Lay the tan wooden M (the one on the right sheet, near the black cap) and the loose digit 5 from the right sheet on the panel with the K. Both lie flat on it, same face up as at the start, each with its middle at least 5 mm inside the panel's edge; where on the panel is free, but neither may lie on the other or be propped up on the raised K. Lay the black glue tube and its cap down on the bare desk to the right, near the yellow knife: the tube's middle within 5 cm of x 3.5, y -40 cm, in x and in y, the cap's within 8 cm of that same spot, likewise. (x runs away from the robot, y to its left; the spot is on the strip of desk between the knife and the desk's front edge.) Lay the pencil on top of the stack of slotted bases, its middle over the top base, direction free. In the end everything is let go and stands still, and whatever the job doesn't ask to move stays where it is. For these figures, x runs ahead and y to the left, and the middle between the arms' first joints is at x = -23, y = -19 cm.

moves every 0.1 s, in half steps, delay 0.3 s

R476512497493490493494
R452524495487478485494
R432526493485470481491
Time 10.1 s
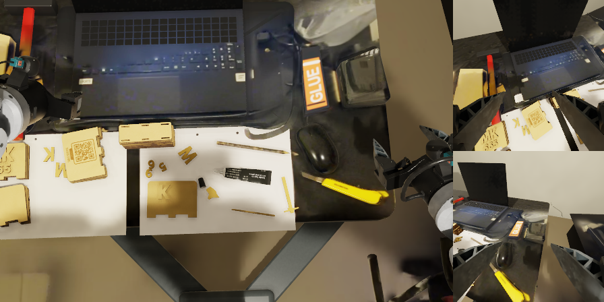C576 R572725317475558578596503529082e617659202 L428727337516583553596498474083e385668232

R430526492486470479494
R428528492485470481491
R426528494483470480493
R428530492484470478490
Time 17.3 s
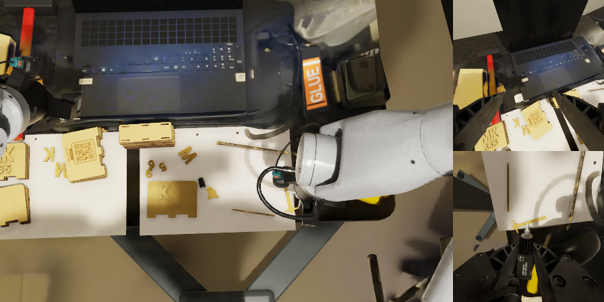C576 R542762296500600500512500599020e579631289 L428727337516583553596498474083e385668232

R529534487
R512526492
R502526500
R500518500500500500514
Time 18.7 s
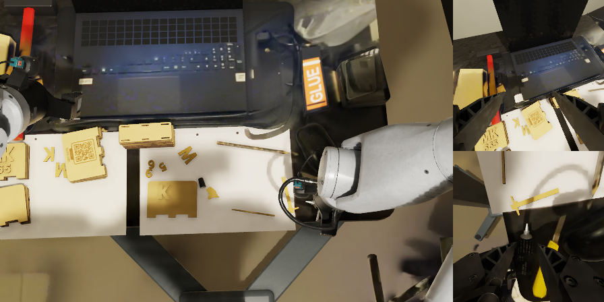C576 R548769294500600500514500599031e583634288 L428727337516583553596498474083e385668232

R497488504
hold
hold
hold
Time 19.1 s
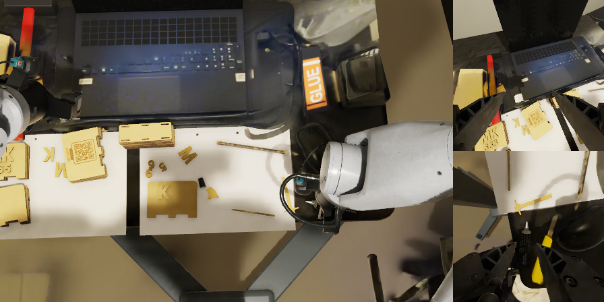C576 R548763294500600500515500599031e585630286 L428727337516583553596498474083e385668232

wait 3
R475492503500492500500
R449482508500486500500
R428484512500482500500
R426492514500482500500
R428498514500484500500
R428500512500484500500
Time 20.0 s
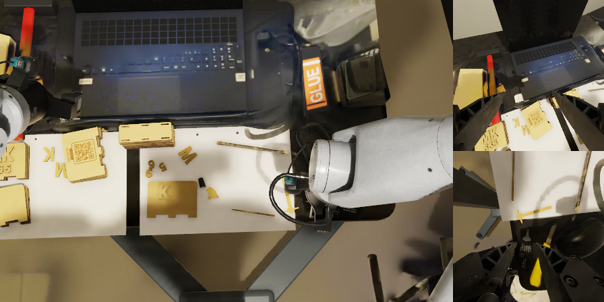C576 R540761295500600500508500600031e580630288 L428727337516583553596498474083e385668232

R426502512500482500500
R429502511500482500500
R426502512500482500500
R424502512500482500500e448518514
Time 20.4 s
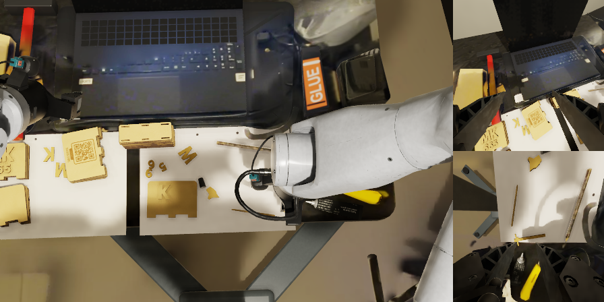C576 R525760298500600499497501600031e570631293 L428727337516583553596498474083e385668232

R426504512502484500500e449520512
R426504512502484502500
R426504512500482500500
R431504511500484500500
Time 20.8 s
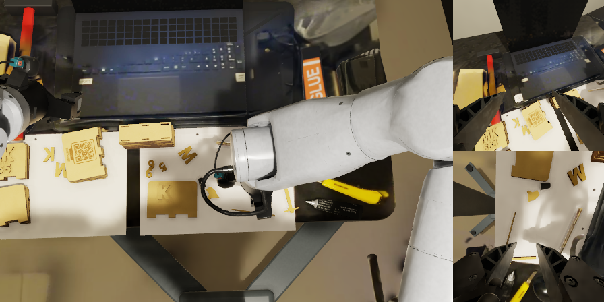C576 R510760301500600500484500599031e557634296 L428727337516583553596498474083e385668232

R454502507500490500500
R464506505500492500500
R464508507502492500500
R463508503502490500500
